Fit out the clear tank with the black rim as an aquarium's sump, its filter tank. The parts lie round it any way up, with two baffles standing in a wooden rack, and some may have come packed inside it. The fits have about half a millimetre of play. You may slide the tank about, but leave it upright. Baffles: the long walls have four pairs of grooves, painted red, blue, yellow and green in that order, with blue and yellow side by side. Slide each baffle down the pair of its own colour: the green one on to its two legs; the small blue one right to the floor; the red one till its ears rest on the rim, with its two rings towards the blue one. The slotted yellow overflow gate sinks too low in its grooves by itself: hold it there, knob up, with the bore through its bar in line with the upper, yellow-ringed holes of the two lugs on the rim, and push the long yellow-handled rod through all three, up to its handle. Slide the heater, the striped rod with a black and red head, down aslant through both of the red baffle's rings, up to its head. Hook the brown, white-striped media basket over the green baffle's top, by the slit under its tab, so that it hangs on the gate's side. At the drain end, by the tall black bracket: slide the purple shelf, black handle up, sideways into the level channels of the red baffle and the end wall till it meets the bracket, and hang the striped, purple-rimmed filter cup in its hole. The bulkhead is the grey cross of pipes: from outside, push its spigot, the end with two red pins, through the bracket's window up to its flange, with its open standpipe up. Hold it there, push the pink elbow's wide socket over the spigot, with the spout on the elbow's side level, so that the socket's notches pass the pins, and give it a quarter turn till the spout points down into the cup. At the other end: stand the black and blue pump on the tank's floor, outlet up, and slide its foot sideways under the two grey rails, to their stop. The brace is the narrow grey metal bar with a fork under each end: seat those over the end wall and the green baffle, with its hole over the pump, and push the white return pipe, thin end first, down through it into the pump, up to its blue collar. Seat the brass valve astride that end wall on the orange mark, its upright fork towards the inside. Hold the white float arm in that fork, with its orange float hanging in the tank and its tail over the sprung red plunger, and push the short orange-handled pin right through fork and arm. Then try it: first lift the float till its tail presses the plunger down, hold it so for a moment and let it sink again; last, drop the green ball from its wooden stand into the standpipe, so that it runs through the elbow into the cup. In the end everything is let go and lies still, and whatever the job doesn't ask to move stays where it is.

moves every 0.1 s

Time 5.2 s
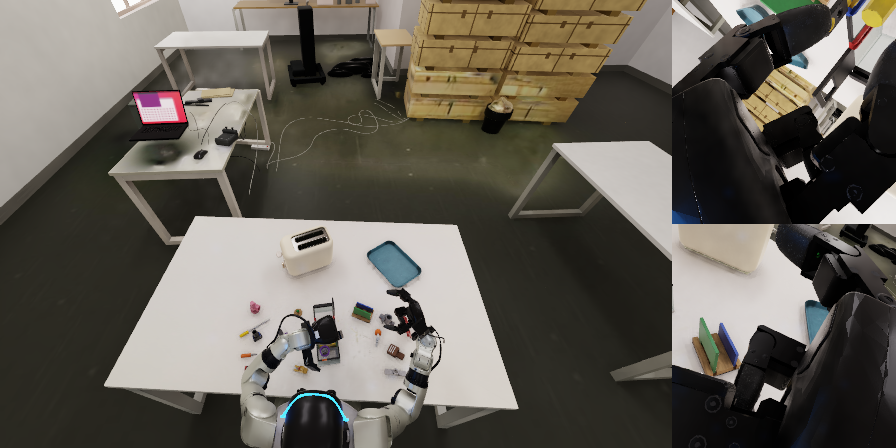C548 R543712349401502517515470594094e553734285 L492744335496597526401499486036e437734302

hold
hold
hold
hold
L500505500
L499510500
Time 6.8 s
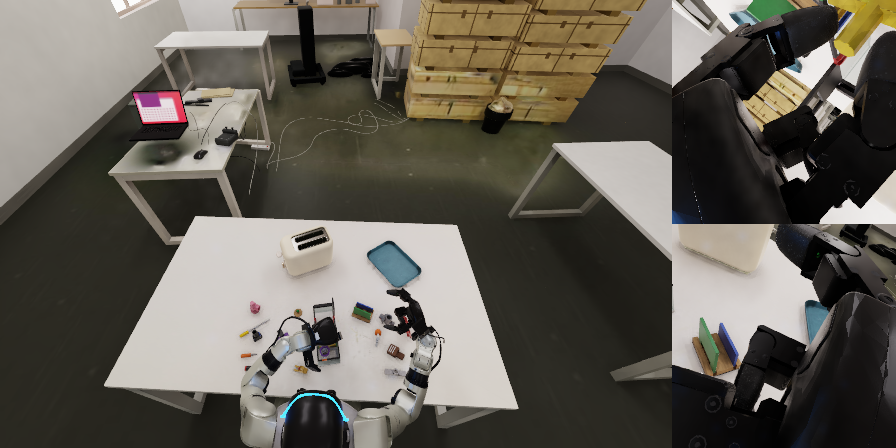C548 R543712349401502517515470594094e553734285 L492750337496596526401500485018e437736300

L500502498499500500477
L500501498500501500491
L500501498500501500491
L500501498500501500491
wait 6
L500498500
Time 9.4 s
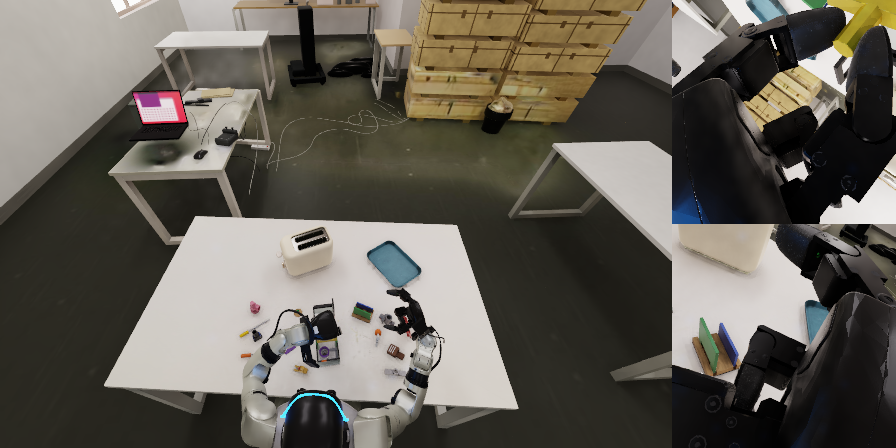C548 R543712349401502517515470594094e553734285 L492734335496597526401500487012e438729306

L500495503
L499495504
L500496503
L500498502
hold
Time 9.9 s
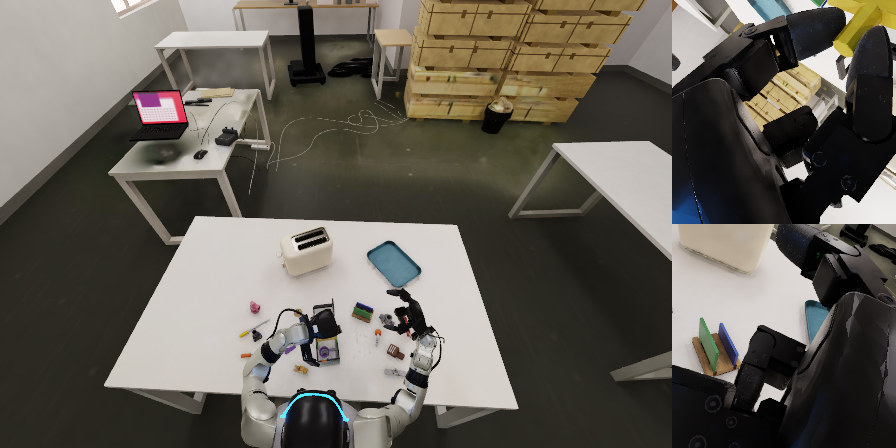C548 R543712349401502517515470594094e553734285 L492733336497597526401501486012e438729307

hold
hold
R490507502496499502500 L500492501
R480514504492498503500 L500484501
R462525506486496506500 L499477505
R452533507481496508500 L497475509
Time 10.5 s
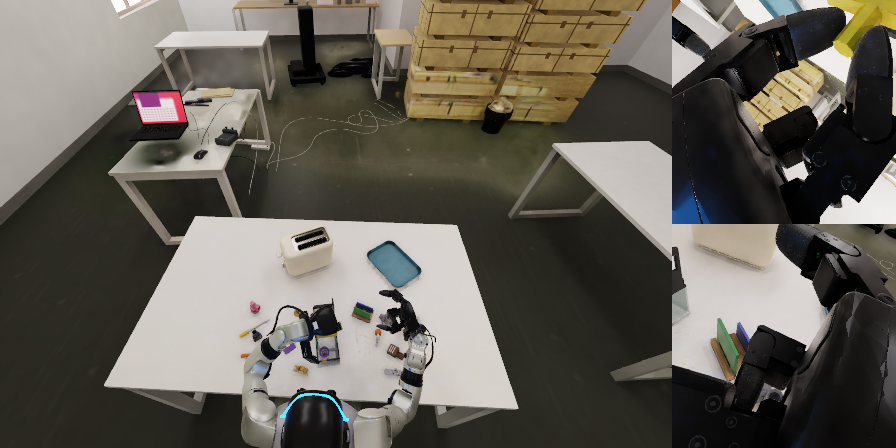C548 R535717351401498515515481597094e550736285 L493727338497596527401501486012e439725309

R447537508479496508500 L495479519
R445538508478495508500 L493486526
R450534507481496507500 L492500531
R456530506483496506500 L492511532
R466522505488497504500 L493520528
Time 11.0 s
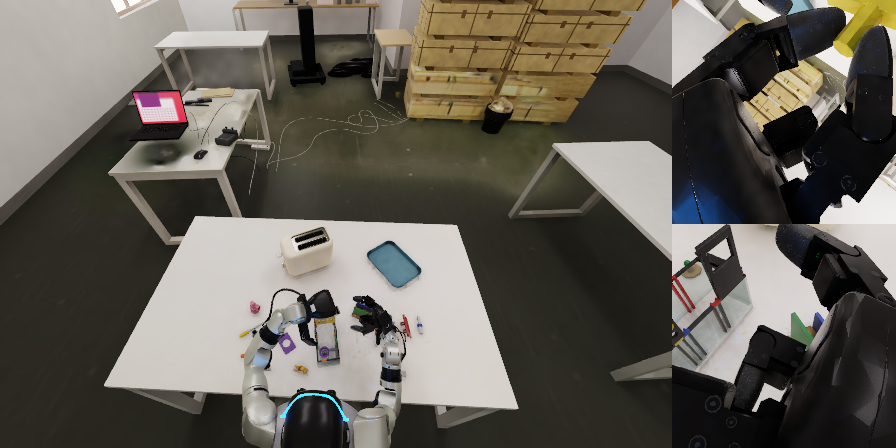C548 R515731354401489512511510599094e541741287 L490724349498597525401502485012e440718313

R473519504490497503500 L493525525
R484512502494498501500 L496521518
R491506500497499500500 L497518513
R495502500 L499512509
R495500499 L499510508
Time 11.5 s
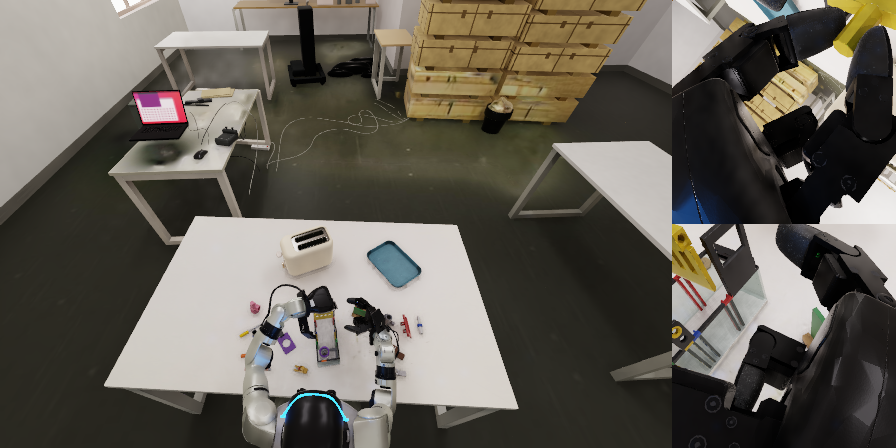C548 R511735355401488512510518598094e538742288 L489732356497597525401501484012e441718313

R495500499 L500506504
R495500499 L500502502
R496500499 L501500500
R497500499
R499499500
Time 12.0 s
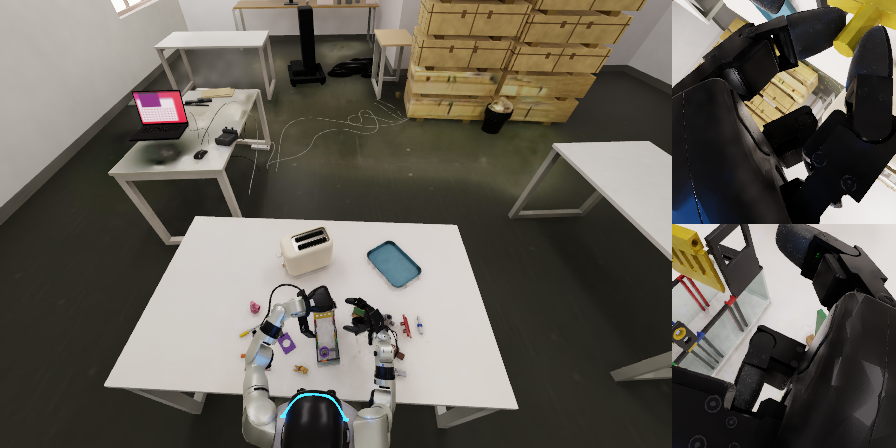C548 R510735355401488511509518598094e537742288 L488734357497597525401501485012e441718313

R499500500
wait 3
L502500500
L502500500
L502502500
L501503500
L501505500
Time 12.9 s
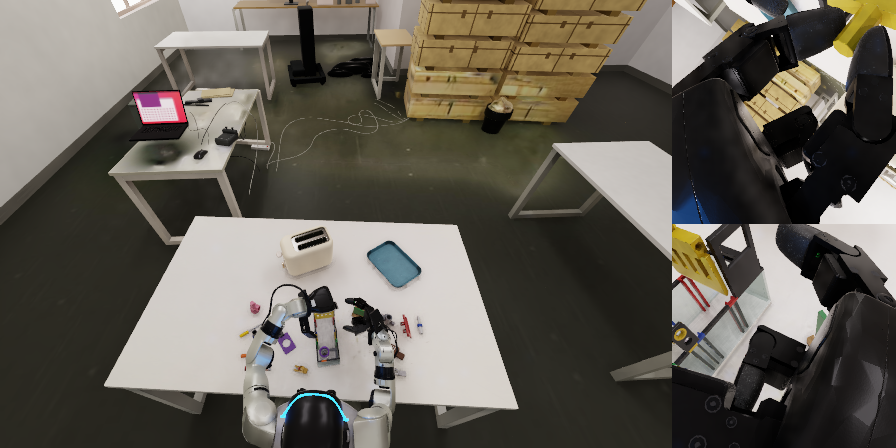C548 R510735355401488511509517598094e537742288 L489734357497596526401501486012e442718314

L500508500
L500509500
L499510500
L499507500
L499507499
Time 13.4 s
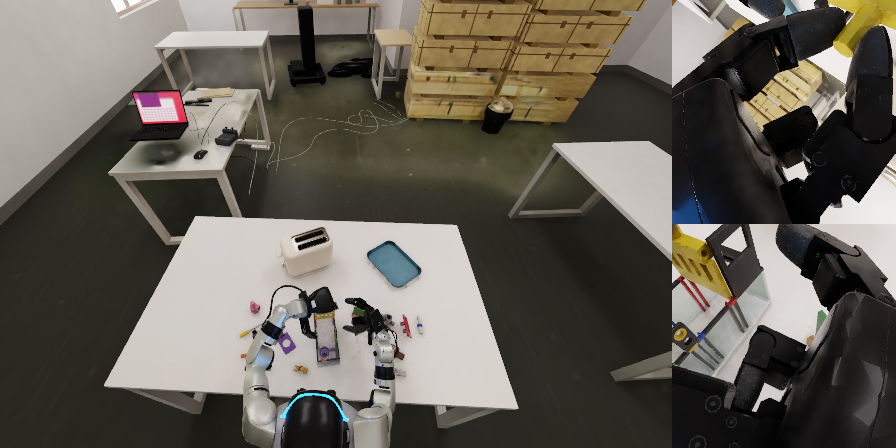C548 R510735355401488511509517598094e537742288 L489735357497596527401501486012e442719313

L499507498
L499507498
L499506498
L500502499
L500502499
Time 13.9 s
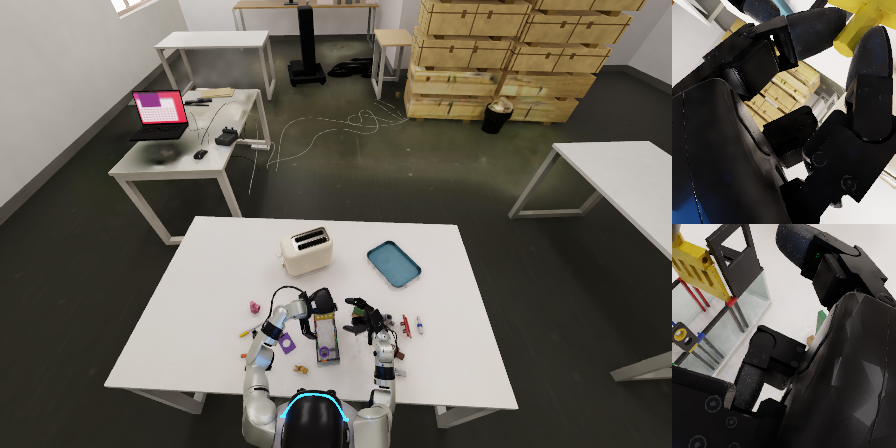C548 R510735355401488511509517598094e537742288 L489737357497596526401501485012e442720313

hold
hold
hold
hold
L500507500
L500514500501500499492
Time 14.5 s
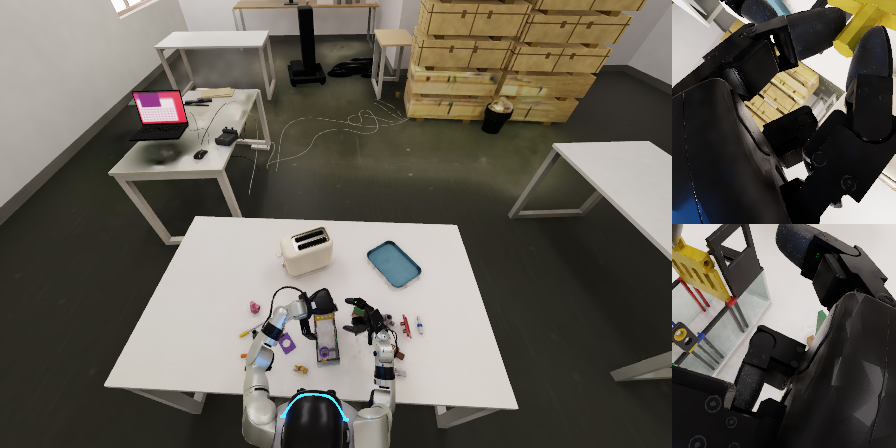C548 R510735355401488511509517598094e537742288 L489738357497597526401501485012e442720313

L500520501
L500518501
L500511502
L500511501
L500511501
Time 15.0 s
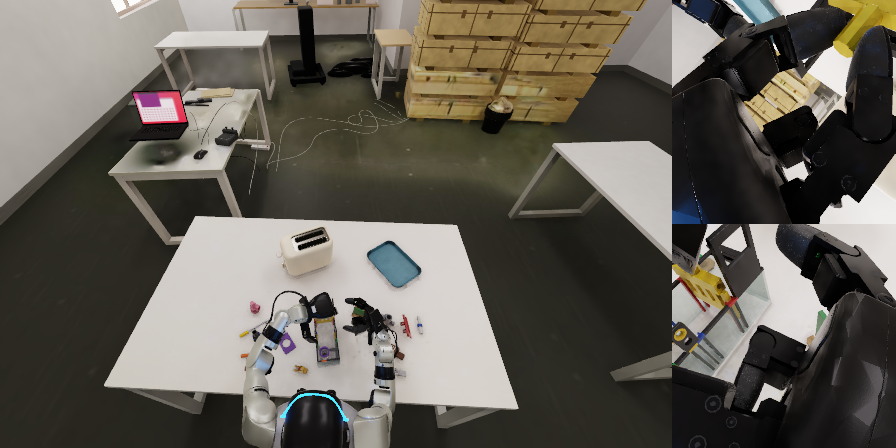C548 R510735355401488511509517598094e537742288 L489745357498596527401502485012e441723311

L500510501501500500492
L500510501
L500507501
L500507500
L500507500
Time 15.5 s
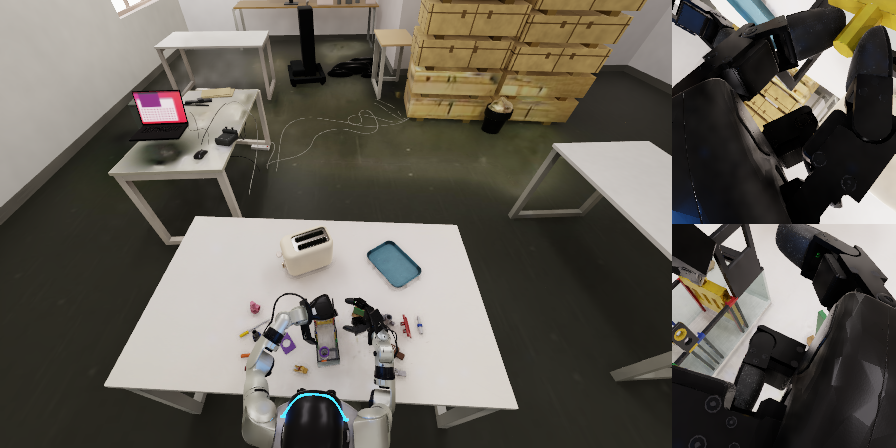C548 R510735355401488511509517598094e537742288 L489748357498596527401502485012e441725311

L500507500
L500504500
L500502500
hold
hold
L500501500500500500520
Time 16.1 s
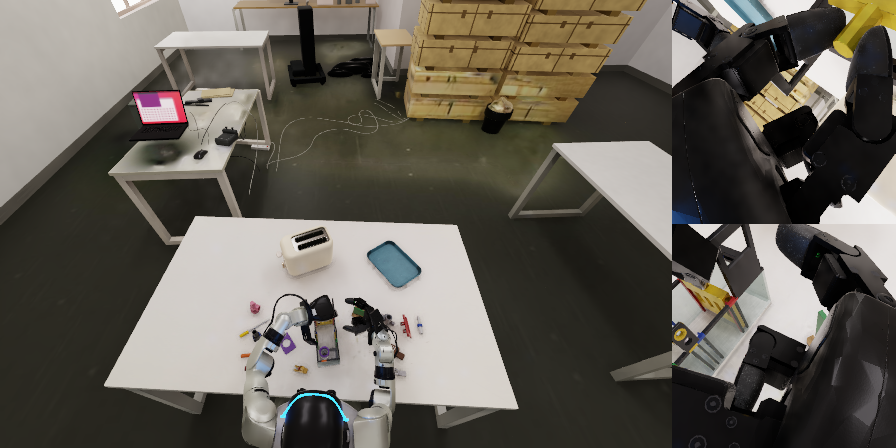C548 R510735355401488511509517598094e537742288 L489749357498596527401502485012e441725310

L500501500500500500520
L500501500500500500514
L500500501501499500511
L500500501500499500509
L500499501500500500507
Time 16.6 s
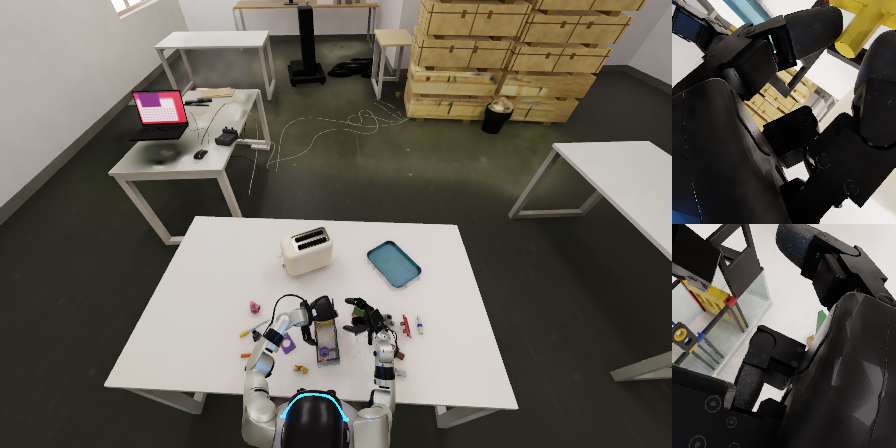C548 R510735355401488511509517598094e537742288 L489750357497596527401502485021e441725310

L500499501500500500506
L500499501500500500506
L500499501501500500506
L500499501501500500505
L500499501501500500505
L500499500500500500505
L500499500500500500505
L500499500500500500505
L500499500500500500505
R498499497506495496490 L501497496500500500505
R496497494512489492490 L501494491500500500505
